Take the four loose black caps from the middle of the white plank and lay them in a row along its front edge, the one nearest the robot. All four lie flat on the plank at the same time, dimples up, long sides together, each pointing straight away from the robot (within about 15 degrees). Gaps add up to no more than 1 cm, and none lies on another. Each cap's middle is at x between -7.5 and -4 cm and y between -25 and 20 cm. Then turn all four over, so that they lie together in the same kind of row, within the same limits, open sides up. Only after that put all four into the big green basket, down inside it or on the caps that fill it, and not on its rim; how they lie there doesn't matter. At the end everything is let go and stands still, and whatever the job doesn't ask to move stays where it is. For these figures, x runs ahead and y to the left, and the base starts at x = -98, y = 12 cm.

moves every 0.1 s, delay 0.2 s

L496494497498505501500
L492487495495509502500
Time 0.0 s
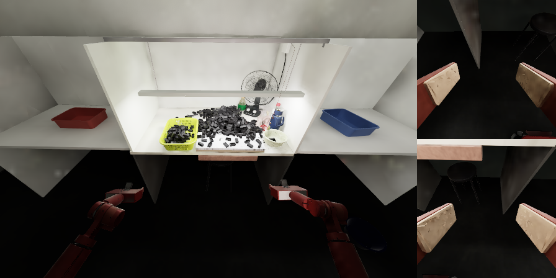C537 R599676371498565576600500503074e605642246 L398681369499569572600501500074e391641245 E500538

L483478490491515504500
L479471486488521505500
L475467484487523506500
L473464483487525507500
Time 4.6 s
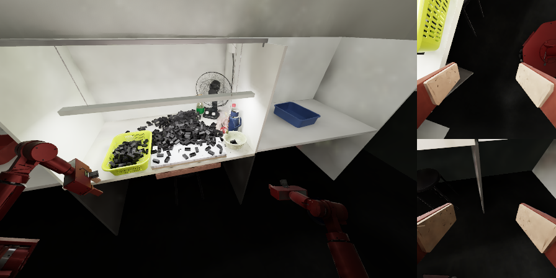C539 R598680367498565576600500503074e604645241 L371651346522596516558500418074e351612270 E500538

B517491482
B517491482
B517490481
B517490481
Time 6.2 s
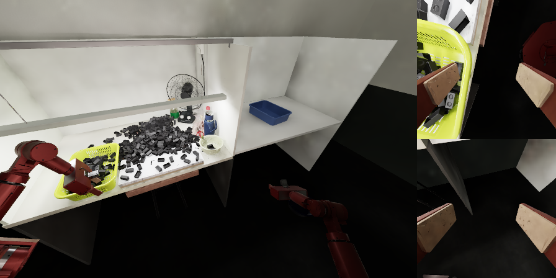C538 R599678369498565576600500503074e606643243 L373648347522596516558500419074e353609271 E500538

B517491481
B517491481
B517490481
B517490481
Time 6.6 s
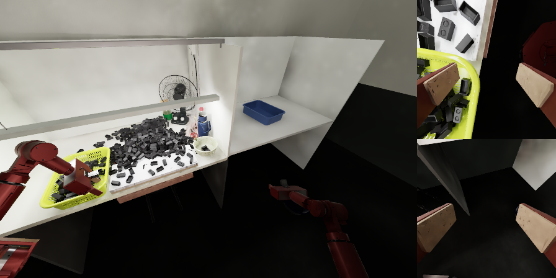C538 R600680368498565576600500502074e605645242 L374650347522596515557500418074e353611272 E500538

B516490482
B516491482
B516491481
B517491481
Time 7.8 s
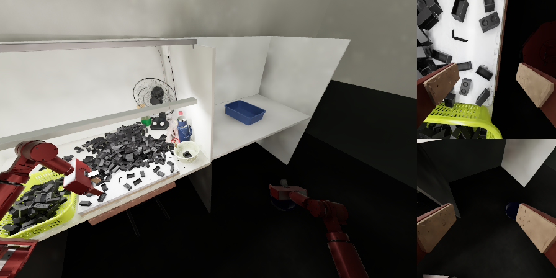C538 R602679367497565576600500504074e610644242 L377650344522596516558500419074e357611268 E500538

B517491481
B517491481
B517491481
B517491481
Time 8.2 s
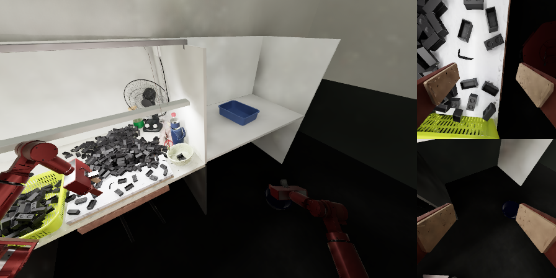C538 R596675369499565576600500502074e601640243 L369646349522596515557500418074e349607274 E500538

B517491481
B517490482
B517490482
B512493487
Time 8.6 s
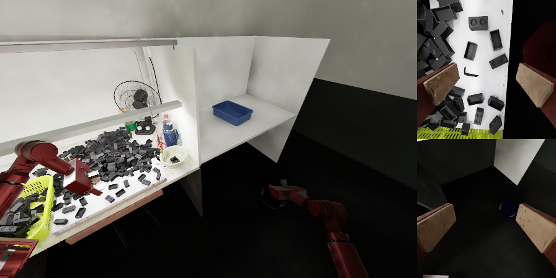C537 R599677373498565576600500502074e604642247 L373648352522596515557500418074e352609277 E500538

B508496491
hold
hold
hold
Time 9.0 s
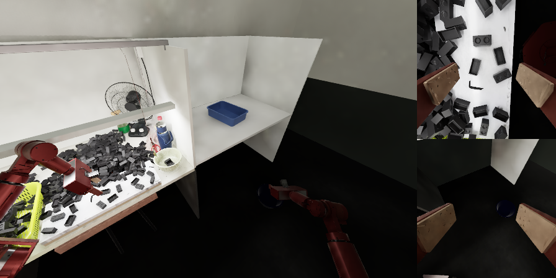C538 R598677367498565576600500503074e605642242 L372648345522596516558500419074e352609269 E500538

hold
hold
E710562
E710562
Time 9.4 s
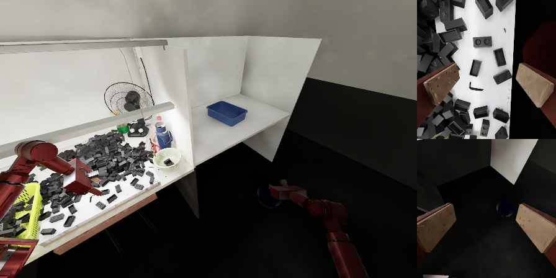C538 R598677367497565576600500503074e605642242 L372648345522596516558500419074e352609269 E500538

E663521
E592502
E524501
hold
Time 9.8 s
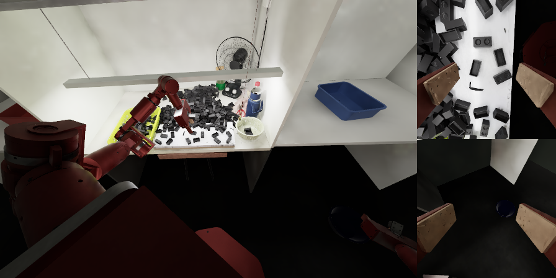C548 R659673278544565562582500442074e588638174 L465643397527596499497500400074e404605348 E538550

hold
L504515491500491509460
L508529483499483517460
L511531481499483518486
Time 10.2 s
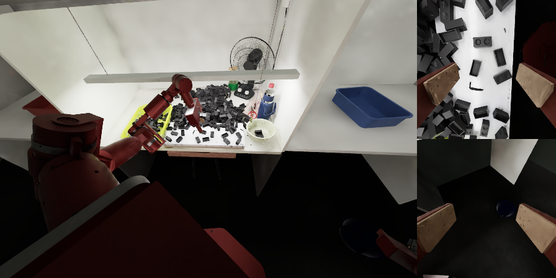C549 R666674267549565558577500436074e587639169 L483646401524597498493500400061e420606358 E542550

L512529483500482518500
L508519490500491510500
L503510497
L499505500
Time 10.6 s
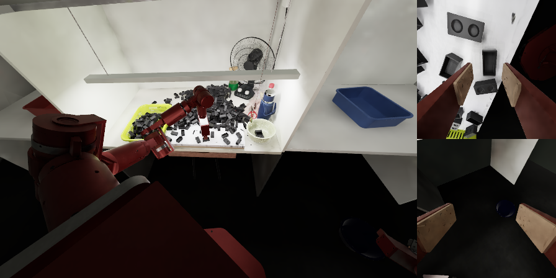C549 R666674267549565558576500436074e587639169 L487658394500600500518499402036e431609356 E542550

hold
hold
hold
L497507501
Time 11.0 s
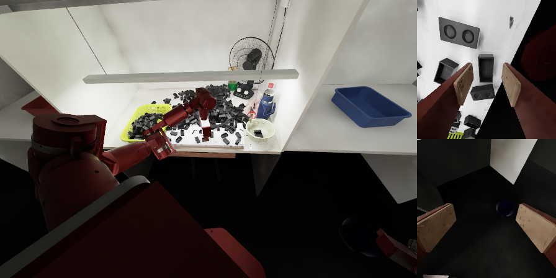C549 R666674267549565558576500436074e587639169 L488660393499600499518500402036e433610355 E542550

L495514503501500499500
L497512501
L499509499
L500505499499500500477
L500502500499500500477
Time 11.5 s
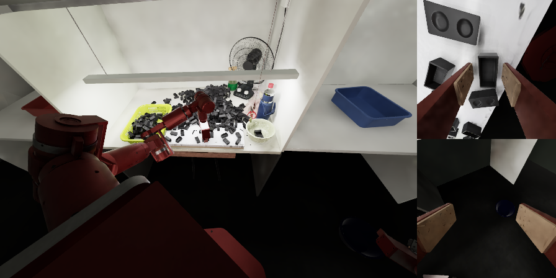C549 R666674267549565558576500436074e587639169 L487664394500600500518500402036e431611354 E542550

L500500500500500500492
L500500500500500500492
L500500500500500500492
hold
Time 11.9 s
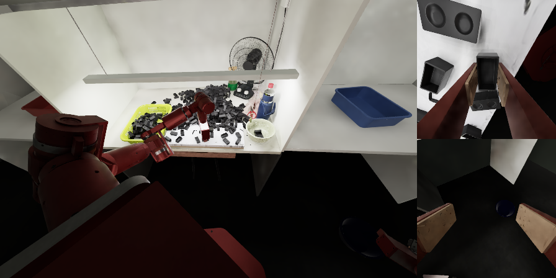C549 R666674267549565558576500436074e587639169 L486666394499600500519500402021e431612354 E542550

L500493500
L500486501
L501483500500493500490
L502483497501487500490
L501491495501479500490
L501499494500470500490
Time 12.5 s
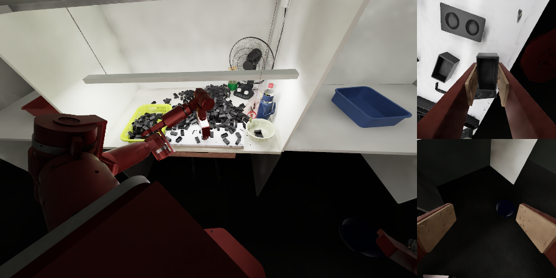C549 R666674267549565558576500436074e587639169 L486660394499600500526500403021e432611354 E542550

L501501493499467500490
L502501493500465500490
L502501492500464500490
L502500492500465500490
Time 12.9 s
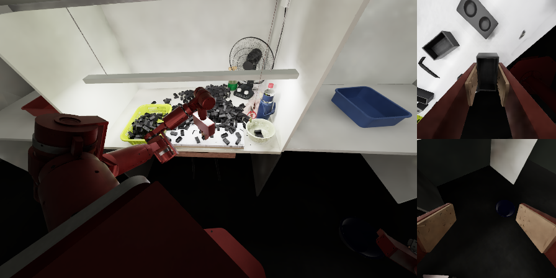C549 R666674267549565558576500436074e587639169 L487658392500600500562500421021e434613353 E542550

L502500493500467500490
L502501494500468500490
L501503495500477500490
L501505496500485500490
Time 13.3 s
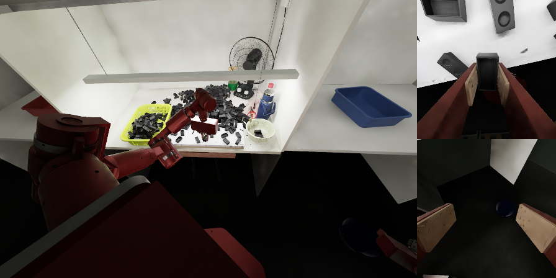C549 R666674267549565558576500436074e587639169 L488658388500600500596500473021e439617348 E542550

L500510498500492500490
L500515500
L500512500
L500506500
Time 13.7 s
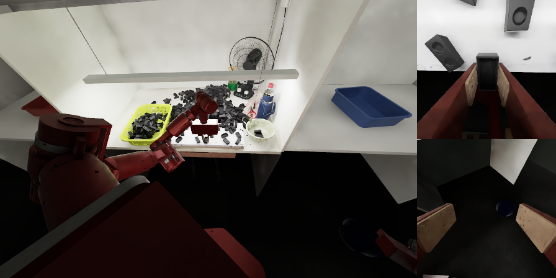C549 R666674267549565558576500436074e587639169 L488662387500600500600500492021e440620345 E542550

L500503500
hold
hold
hold
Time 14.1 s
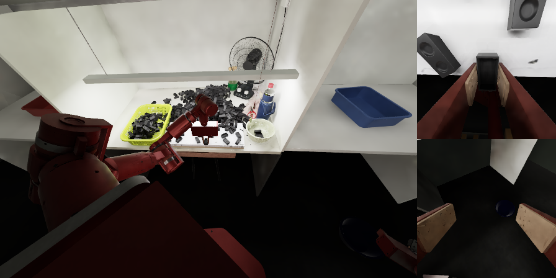C549 R666674267549565558576500436074e587639169 L488664387500600500600500492021e440621344 E542550

L499502500
L499504500
L499503500500501500514
L499501500500501500511
hold
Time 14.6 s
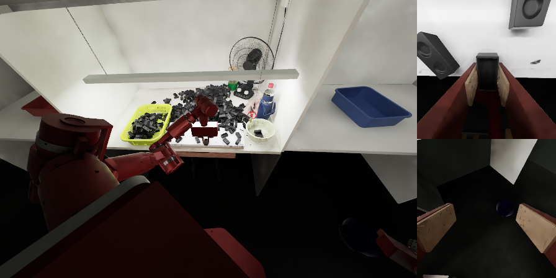C549 R666674267549565558576500436074e587639169 L488665387500600500600500492026e440621344 E542550

hold
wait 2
L500493500
L500485500
L498483502500506500521
